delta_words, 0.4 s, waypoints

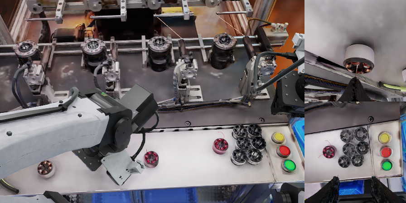R 256 441 308, -8 97 24, 99 11 -11, 37. L -137 571 299, -38 85 35, -63 3 -77, 1. Camera 622, 0 80 60, 100 0 0

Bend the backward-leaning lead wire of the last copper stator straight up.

R right 0 tipaway 0 open 1 L left 5 down 10 near 1 tipnear 1 tipleft 1 open 17
